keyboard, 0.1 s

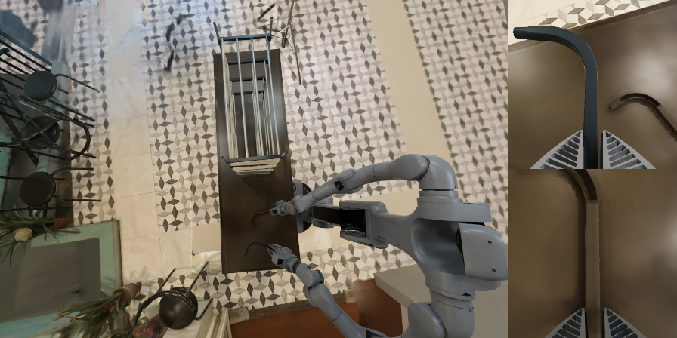R 144 1376 -113, -29 95 -10, -31 0 95, 13. L 98 1149 -325, -48 86 15, 28 -1 96, 13. Camera 1399, 0 99 14, 100 0 0

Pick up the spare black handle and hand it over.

R> a1 r13 w1 q1 j1 x13 L> x13
